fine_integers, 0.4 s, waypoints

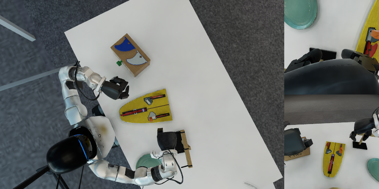R 318 -154 192, -14 -20 -97, 11 97 -22, 36, tips -24 60 122, -25 110 123, -53 48 55. L 261 175 244, 66 21 -73, 18 -98 -12, 23, tips 24 66 121, 28 106 118, 58 47 55. Camera 298 64 1049, 2 4 -100, 92 -40 0
31815,-15395,19173,-1833,-29881,3236,3581,-2407,5983,12232,-2469,11036,12311,-5343,4761,5486,26055,17498,24377,-27586,-1787,-10692,2345,2388,6590,12070,2832,10639,11800,5803,4696,5533

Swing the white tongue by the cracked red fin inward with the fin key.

31798,-15405,19205,-1835,-29887,3215,3236,-2419,5930,12238,-2501,11162,12326,-5342,4761,5484,27044,12243,22355,-29180,-960,-7765,3392,2444,6397,12107,2862,10738,11819,5803,4696,5532
